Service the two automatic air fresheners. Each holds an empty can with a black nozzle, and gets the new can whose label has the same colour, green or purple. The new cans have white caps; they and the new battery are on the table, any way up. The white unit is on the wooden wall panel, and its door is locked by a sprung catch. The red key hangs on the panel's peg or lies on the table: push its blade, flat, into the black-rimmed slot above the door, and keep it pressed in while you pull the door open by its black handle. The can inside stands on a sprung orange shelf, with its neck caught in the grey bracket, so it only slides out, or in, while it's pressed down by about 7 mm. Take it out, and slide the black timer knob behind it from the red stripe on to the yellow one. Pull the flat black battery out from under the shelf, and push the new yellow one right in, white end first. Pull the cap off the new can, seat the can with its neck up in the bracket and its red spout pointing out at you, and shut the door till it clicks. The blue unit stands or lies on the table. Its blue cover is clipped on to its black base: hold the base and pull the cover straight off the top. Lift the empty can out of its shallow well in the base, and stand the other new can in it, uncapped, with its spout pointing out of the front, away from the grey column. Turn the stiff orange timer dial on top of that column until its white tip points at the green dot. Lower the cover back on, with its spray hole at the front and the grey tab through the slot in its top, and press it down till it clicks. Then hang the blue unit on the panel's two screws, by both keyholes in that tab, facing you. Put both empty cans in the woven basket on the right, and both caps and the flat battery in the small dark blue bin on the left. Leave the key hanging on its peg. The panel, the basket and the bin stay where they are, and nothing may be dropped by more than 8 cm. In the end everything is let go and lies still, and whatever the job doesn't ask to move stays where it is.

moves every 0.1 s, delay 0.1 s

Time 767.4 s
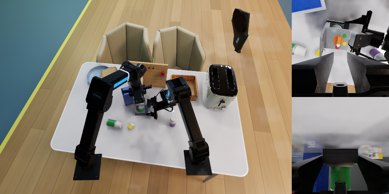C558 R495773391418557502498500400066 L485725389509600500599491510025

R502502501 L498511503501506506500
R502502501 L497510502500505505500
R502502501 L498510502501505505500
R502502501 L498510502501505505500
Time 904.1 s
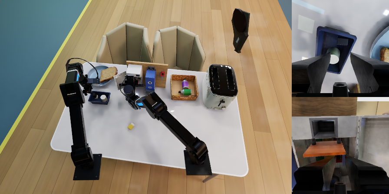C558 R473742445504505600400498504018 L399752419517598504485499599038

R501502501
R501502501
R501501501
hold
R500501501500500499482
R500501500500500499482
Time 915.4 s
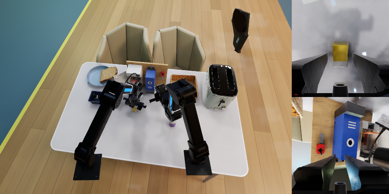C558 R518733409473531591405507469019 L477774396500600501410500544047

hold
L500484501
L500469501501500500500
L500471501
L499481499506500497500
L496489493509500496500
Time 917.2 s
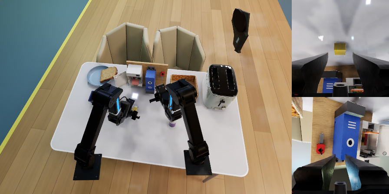C558 R518733409473531591405507469019 L473768387530572563410499544047

L501497503516500493500
L501497501514500494500
L500498500512500494500
L499499499512500494500
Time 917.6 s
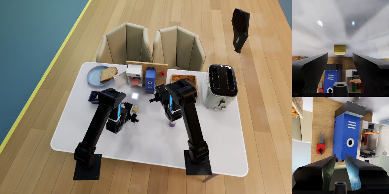C558 R518733409473531591405507469019 L473769387535559573410500544047

L499499499511500495500
L500496500507500497500
L501493502504500498500
L500495501
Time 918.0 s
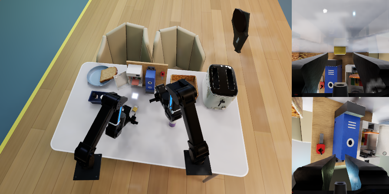C558 R518733409473531591405507469019 L472770387537551578410500544047

L500496500
L500497500
L500498500
hold
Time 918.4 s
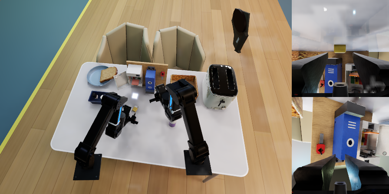C558 R518733409473531591405507469019 L472769387538550578410500544047

hold
hold
L503503506
L506507511
L507512512
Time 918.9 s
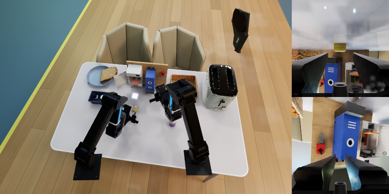C558 R518733409473531591405507469019 L473769389538549579410500544047

L507516510
L505513506
L503509503
L500506500499500501460
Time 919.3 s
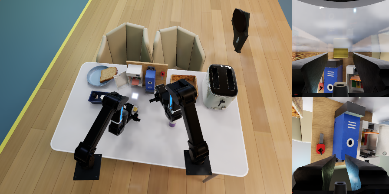C558 R518733409473531591405507469019 L476773393538549579410500544047

L500504499499500501460
L499504498499500501467
L500503498499500501474
L500503498499500501474
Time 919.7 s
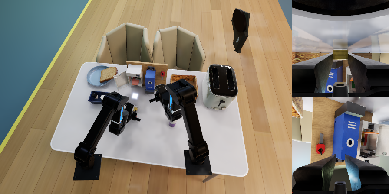C558 R518733409473531591405507469019 L476773393538549579410500544026

L500503498499500501474
L498492499
L497480499
L493478507501498500490
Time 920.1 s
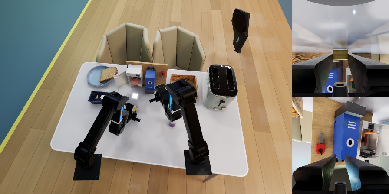C558 R518733409473531591405507469019 L476772392537551578410500543026

L490483513502496499490
L488491512501496500490
L491493510501497500490
L493493509
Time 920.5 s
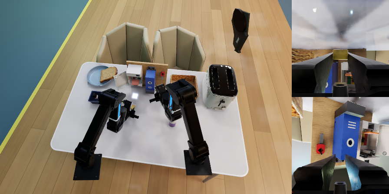C558 R518733409473531591405507469019 L472767395534551579408500540026

L494493508501498500490
L495492508501498500490
L495492508501498499490
L495493507501498499490
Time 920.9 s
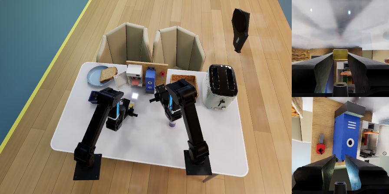C558 R518733409473531591405507469019 L470766398532551580407500537026

L495494506
L498495505
L500495504
L501496503
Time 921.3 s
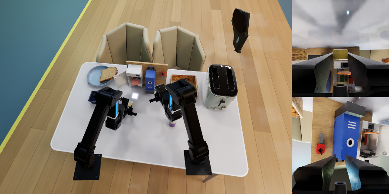C558 R518733409473531591405507469019 L468765399531551580407500536026

L501495503
L501495503
L501495503
L501496502
L501498502
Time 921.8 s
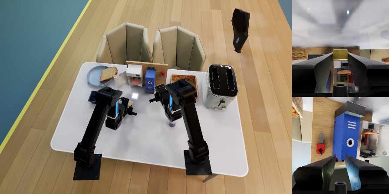C558 R518733409473531591405507469019 L468765399531551581407500536026

L501498501
hold
hold
hold
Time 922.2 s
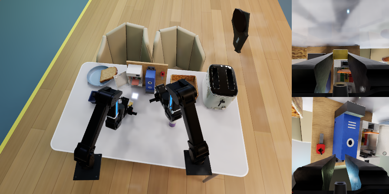C558 R518733409473531591405507469019 L468764399531550581407500536026

hold
L504494513501495500490
L509488526501491500490
L510485533500488500490
L506492521498491501490
L503496519497491501490
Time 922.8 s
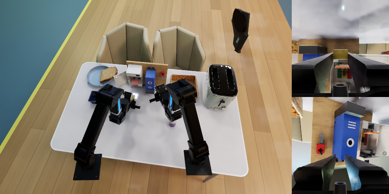C558 R518733409473531591405507469019 L473758410523547585403500526026

L504496521498491501490
L506492523499492500490
L504494518499493500490
L502497513498494501490
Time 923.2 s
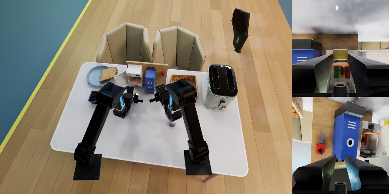C558 R518733409473531591405507469019 L475755419515548586402501517026

L501500511499496501490
L501501510
L499502509
L498505507
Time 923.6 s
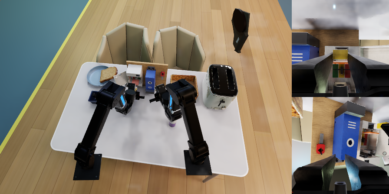C558 R518733409473531591405507469019 L477753423514547587401501515026

L499506506
L499505506
L499505506
L499505504
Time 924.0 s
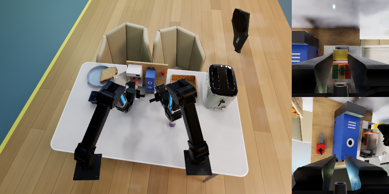C558 R518733409473531591405507469019 L477753425513547587401501515026

L498506501
L499506499
L499506499
L499505500
L499505500
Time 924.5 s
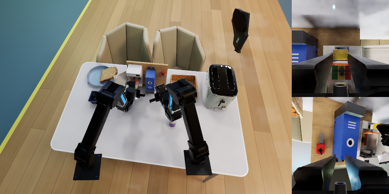C558 R518733409473531591405507469019 L477754426513548587401501514026

L499504499
L499502500
hold
hold
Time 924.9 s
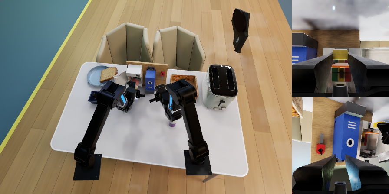C558 R518733409473531591405507469019 L477754426513549586401500514026

hold
L498500500
L499500503
L500500506
L501500507
L501500506
L501500506
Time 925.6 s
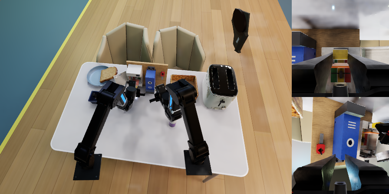C558 R518733409473531591405507469019 L477754428512548587401500514026

L501500507
L501501504
L501500502
hold
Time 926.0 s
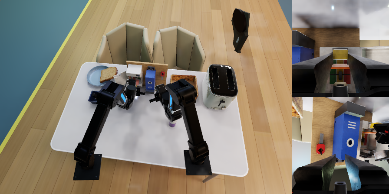C558 R518733409473531591405507469019 L477755430512549587401500513026

hold
hold
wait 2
L501500503
L501500506
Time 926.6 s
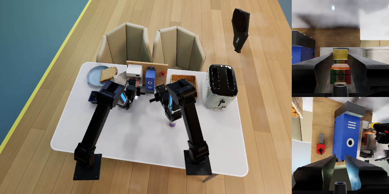C558 R518733409473531591405507469019 L477754430512549587401500514026

L501499506
L501500506
L502500507
L501500507
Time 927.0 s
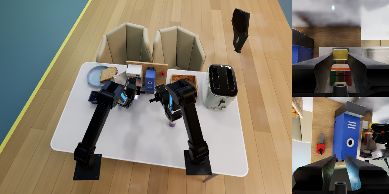C558 R518733409473531591405507469019 L477754433512549587401500514026

L501500503
hold
hold
hold
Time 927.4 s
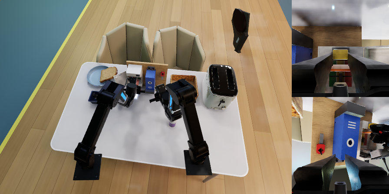C558 R518733409473531591405507469019 L477754434512549586401500514026

L501500500500500500514
L500500500500499500514
L500500500500499500512
hold
hold
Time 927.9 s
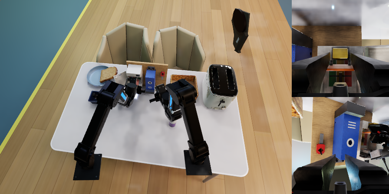C558 R518733409473531591405507469019 L477754434512548587401500514039

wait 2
L498500487
L497499474
L500487480505500499475
L503473493512501498475
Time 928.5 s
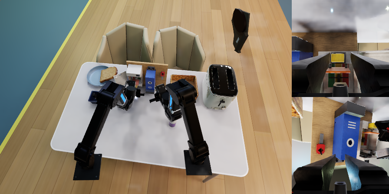C558 R518733409473531591405507469019 L475756428511550586401499513034

L503484502514501498472
L502501503513500499483
L501513500509500500500
L501507500505500500500
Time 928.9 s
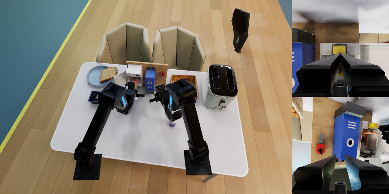C558 R518733409473531591405507469019 L476754427512538592401500513000

L502497502504501499500
L502494506
L502497508
L502499505
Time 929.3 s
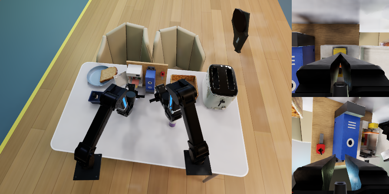C558 R518733409473531591405507469019 L477754429512533594401500513000

L501501504
L501502505
L501501505
L501501505
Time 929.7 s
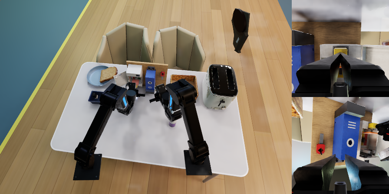C558 R518733409473531591405507469019 L477754431512533594401500513000

L502501506
L502501505
L501498505
L501495505
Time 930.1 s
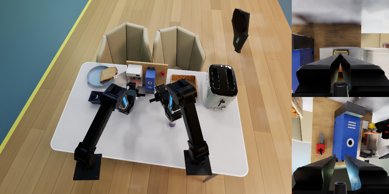C558 R518733409473531591405507469019 L477756431512535593401500513000

L501495505
L501495505
L501494505
L501494505
L501494505
L501494505
R512499491499496501508 L500494493
R524498482499491501508 L498495482
R530493480501489501500 L498495475
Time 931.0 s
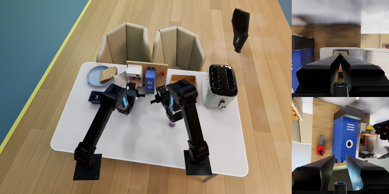C558 R520734406469533589406506466025 L476756429512535593401500513000

R527491480502488501508 L500493485
R524492478502487501508 L503492496
R524493478502487501500 L502492502
R524494477502487501508 L501494501
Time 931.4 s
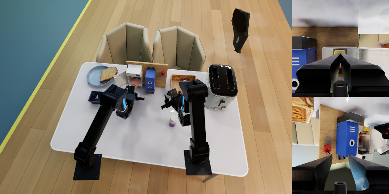C558 R533733397457533584411503454034 L476756424512535593401499514000

R524495476502487501507 L501495501
R522496476502488501500 L501495501
R521500474502488500510 L501496501
R521503472502488500510 L500498500
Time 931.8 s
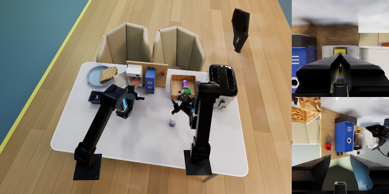C558 R544732388444531577419501441045 L476755424513534593401500514000

R520504473501489500506
R516510471500489500511
R513516469500490500511
R510517470500491501506
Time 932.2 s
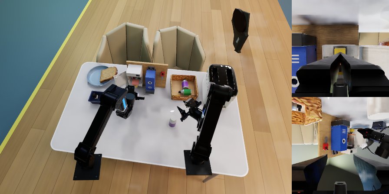C558 R552736377436531570426501433059 L476755424513534593401500514000

R504521474501490501508
R500527475501489501507
R498524479500491500500
R494525482500491501500
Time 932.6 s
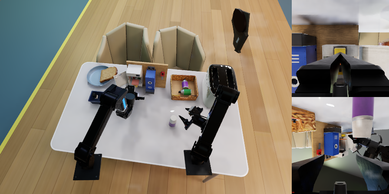C558 R554745369429531563434500425066 L476755424513534593401500514000

R491528483501491501500
R491528483500491502500
R494514489501494501500
R494511491501496502506
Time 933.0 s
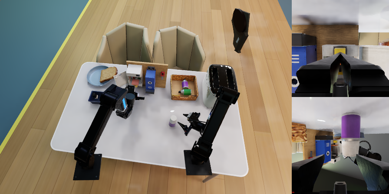C558 R552755365423531556441500419066 L476755424513534593401500514000

R493512492501496502506
R493512493500496502500
R493509494500496502500
R493507494500496502500
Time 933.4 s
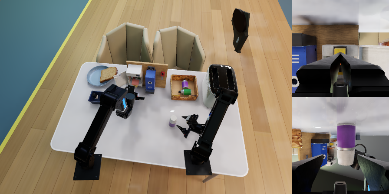C558 R550761363421530553444500417071 L476755424513534593401500514000

R494505494500497502500
R495504495499498502500
R495504495499498502500
R495505495500497502500
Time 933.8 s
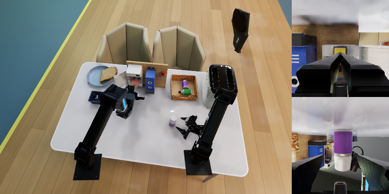C558 R549763362419530551447500415071 L476755424513534593401500514000

R495504495499498502500
R496501496499499503500
R497498497
R498497498
